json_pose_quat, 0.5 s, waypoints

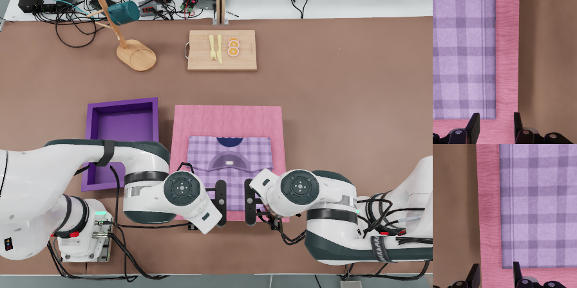R 6 -137 188, -1 -1 -100, 100 -1 -1, 38. L 9 98 186, 0 1 -100, -100 2 0, 38. Camera -87 23 1038, 35 1 -94, -1 -100 -1
{"right": {"position": [0.006, -0.137, 0.188], "rotation": [0.002, -0.712, -0.702, 0.007], "gripper": 0.038}, "left": {"position": [0.009, 0.098, 0.186], "rotation": [0.002, -0.699, 0.715, 0.004], "gripper": 0.038}}

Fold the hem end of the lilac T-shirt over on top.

{"right": {"position": [0.011, -0.138, 0.155], "rotation": [-0.001, -0.718, -0.696, 0.001]}, "left": {"position": [0.017, 0.099, 0.155], "rotation": [0.005, -0.692, 0.722, 0.002]}}
